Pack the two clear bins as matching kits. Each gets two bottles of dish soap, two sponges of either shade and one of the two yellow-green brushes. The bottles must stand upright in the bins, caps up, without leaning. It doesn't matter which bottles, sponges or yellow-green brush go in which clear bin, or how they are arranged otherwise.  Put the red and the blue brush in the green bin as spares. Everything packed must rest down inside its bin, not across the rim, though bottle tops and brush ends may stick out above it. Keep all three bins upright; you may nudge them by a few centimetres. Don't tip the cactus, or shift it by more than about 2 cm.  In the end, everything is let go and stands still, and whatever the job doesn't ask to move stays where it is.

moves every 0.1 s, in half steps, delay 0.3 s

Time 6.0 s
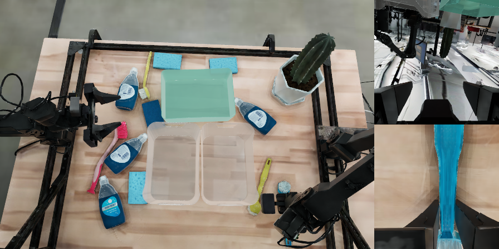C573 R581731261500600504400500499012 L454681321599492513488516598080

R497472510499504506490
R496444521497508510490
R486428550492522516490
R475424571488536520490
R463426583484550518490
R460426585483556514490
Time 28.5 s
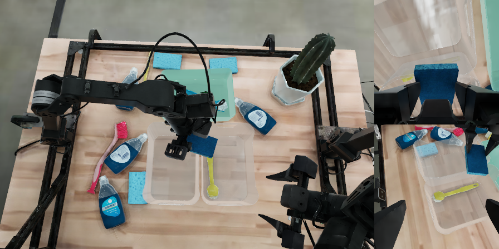C573 R545660259436574520528498596079 L511700300530593478525515596052

L555522459497478502490
L528514483500490503490
L508504494
hold
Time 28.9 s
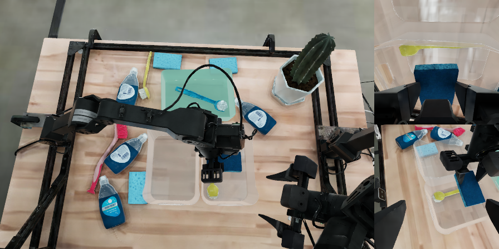C573 R545660259436574520528498596079 L527705288532593481502519598052

hold
hold
hold
L505524493500498500490
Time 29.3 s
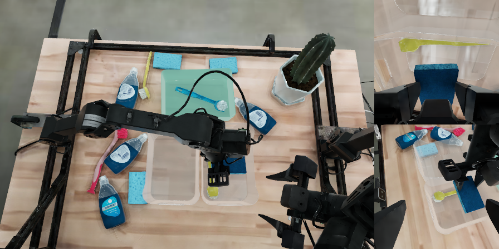C573 R545660259436574520528498596079 L528706288532593483500518598052

L510548490
L511568488
L511574488503498500490
L511572488
L511568488
L511550494
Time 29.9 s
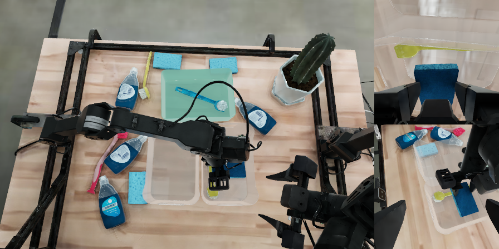C573 R545660259436574520528498596079 L530717286532593483500518598052

L508534497
L505516496500500500520
L502506499500500500520
L500502500500500500518
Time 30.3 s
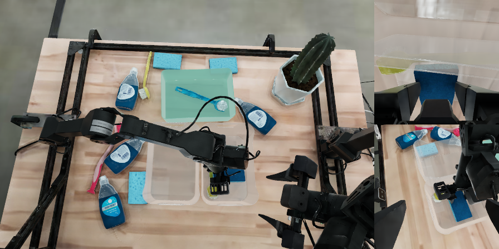C573 R545660259436574520528498596079 L531728284532593484499517599052

hold
hold
hold
hold
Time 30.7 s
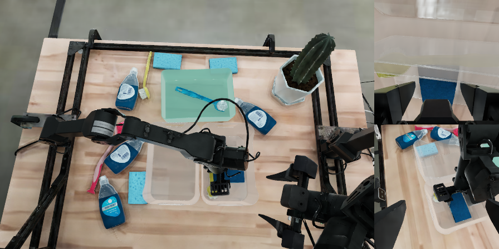C573 R545660259436574520528498596079 L531729284532594484499517599072

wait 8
R507496525 L495474507
R514490550497500500500 L490446513
R525482583493494501500 L484422528503500500500
R531478603488488502500 L478412540507500499500
R534472614493482501500 L466412570514500502500
R533472612496478498500 L457416590518502501500
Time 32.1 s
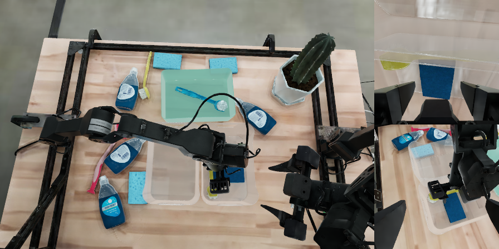C573 R547657269435574518528501596079 L530720286532594485499516599072

R534474614500478497500 L446434609517504499500
R534472611502476499500 L439448613514506499500
R537472611506482501500 L435474618513504500483
R537468611510486503500 L433490622511504501483
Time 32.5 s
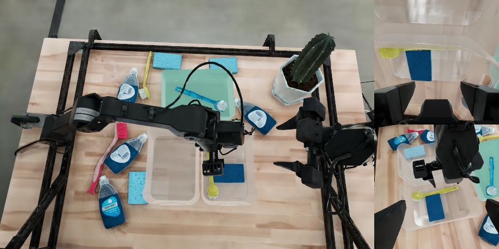C573 R554651293434575506515505599079 L522703303532595494501506600072

R531474590510492503500 L432512623508502504477
R525480570506498501500 L433522625505500503486
R512490534 L435528623502502506480
R504496512 L437528624501504507487
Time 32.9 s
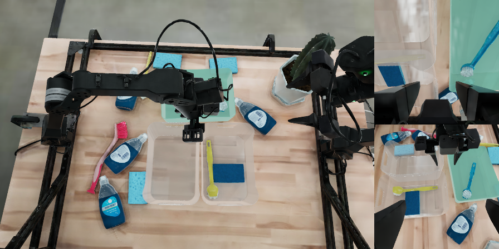C573 R562645315433574504505499600079 L508700327531595500504499600051

L440528624499506508491
L443526624497506510500
L444526626496508511500
L445524628496508511500
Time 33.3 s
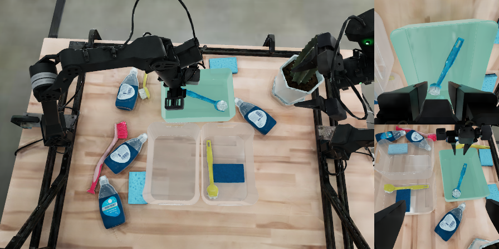C573 R563644319433574504505499600079 L496705352527596499506499600031

L445528623497508510500
L444532616501506507500
L454532587501504504500
L466526560
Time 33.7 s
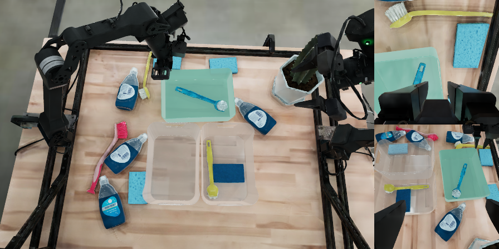C573 R563644319433574504505499600079 L484710377520598495510503599030

L486514527
L496504508
hold
hold
